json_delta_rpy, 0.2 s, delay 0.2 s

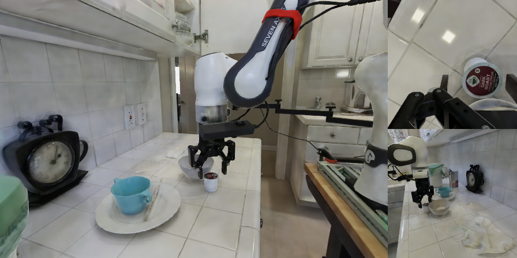R 482 51 49, -2 -2 -100, 87 50 -3, 74. Camera 414 579 324, 22 -95 -24, -97 -22 -2

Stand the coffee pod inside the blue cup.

{"arm": {"position": {"x": 0.0, "y": 0.1, "z": 0.0}, "rotation": {"roll": -0.1, "pitch": -0.1, "yaw": 0.1}, "grip": 0.85}}
